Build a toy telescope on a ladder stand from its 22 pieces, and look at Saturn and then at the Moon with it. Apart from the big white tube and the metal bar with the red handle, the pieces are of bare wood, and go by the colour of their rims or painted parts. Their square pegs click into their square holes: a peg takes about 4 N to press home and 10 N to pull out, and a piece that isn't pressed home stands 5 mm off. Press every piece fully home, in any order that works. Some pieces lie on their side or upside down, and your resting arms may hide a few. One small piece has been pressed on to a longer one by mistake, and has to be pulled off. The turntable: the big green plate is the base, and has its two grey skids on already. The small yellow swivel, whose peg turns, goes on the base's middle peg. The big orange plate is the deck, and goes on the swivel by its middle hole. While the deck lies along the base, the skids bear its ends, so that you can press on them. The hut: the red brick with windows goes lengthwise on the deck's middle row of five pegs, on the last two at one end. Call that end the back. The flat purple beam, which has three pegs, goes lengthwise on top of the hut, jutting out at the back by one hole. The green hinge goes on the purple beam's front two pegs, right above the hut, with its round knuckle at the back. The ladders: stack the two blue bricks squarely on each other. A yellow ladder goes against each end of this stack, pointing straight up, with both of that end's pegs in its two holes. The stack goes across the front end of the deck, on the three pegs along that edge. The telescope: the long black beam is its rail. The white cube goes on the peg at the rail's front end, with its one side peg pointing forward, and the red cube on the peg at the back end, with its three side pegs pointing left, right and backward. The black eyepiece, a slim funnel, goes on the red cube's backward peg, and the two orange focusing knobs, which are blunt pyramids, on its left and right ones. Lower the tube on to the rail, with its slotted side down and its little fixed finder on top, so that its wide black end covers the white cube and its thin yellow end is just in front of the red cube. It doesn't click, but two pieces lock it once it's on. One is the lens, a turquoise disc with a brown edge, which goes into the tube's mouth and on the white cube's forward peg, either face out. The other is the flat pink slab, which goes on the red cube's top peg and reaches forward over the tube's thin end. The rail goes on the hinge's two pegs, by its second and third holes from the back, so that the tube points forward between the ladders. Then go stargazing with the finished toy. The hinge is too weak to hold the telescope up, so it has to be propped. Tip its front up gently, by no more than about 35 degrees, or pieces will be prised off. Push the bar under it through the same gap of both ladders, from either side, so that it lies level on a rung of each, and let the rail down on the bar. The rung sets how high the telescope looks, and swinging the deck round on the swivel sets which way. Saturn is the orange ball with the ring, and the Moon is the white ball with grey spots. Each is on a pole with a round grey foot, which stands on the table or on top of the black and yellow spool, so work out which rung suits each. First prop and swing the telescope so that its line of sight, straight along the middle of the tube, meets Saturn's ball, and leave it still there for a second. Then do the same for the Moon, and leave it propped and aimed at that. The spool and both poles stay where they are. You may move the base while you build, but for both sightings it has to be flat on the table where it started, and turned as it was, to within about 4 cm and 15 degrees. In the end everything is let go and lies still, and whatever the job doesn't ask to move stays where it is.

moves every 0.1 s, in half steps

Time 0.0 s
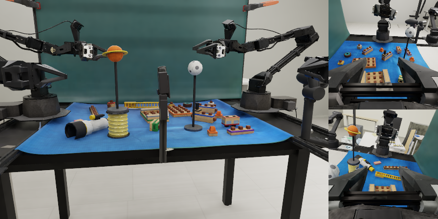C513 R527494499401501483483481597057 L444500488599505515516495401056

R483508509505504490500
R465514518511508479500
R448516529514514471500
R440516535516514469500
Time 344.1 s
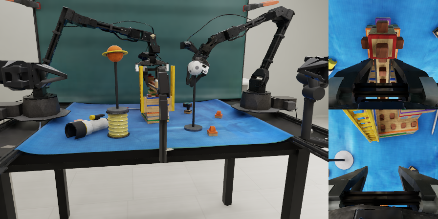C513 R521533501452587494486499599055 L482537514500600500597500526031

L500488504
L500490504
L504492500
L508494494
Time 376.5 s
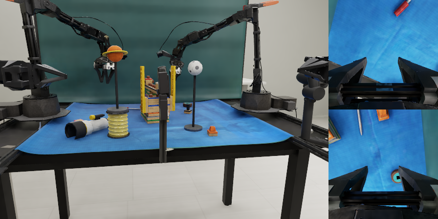C513 R507538555476597509511493599056 L421536542499600501564501423055

R528462464505508520500 L569504522502528500500
R530468460505508520500 L573506526500528500500
R532468458505508520500 L579506528500528500500
R533472456505508522500 L579508526500526500500
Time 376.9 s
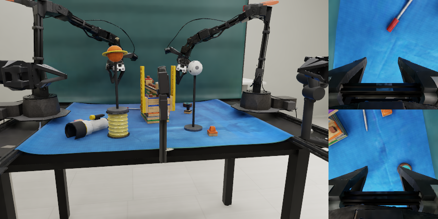C513 R513535549468594513519493598056 L434538547499600501551502414055

R533476454503508522500 L581510527502524498500
R531480454503508522500 L579510526502524498500
R531484454501508524500 L579512526502522498500
R531486452499508524500 L577516526500520500500
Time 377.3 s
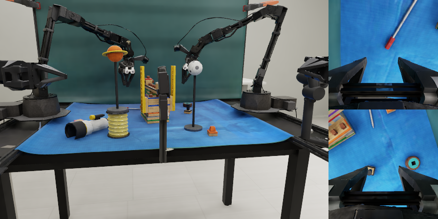C513 R520534541459590515526496596056 L447542552499600501539502408055

R531488456499506522500 L575514524500520500500
R516490471499502516500 L573518522502520498500
R503490486502500508500 L575520520502520498500
R496490496 L565518516502516498500
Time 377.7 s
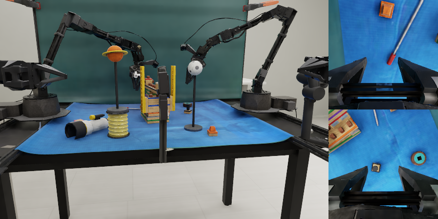C513 R524534536453587516529498596056 L459547556498600501529501404055

R494490496 L563520512502516498500
R494490498 L558518509502514496500
R494490498 L552516507502514496500
R494492498 L536504504502510498500
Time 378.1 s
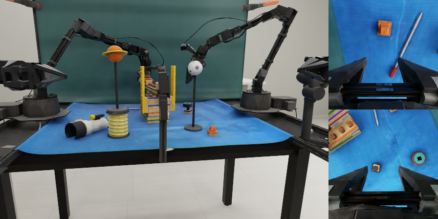C513 R523533536453587516529498596056 L467553558498600501521501402055

R496492500 L530500502502508496500
R496492500 L526502499502508496500
R496496500 L524502499502506496500
R496498500 L522500499502506496500
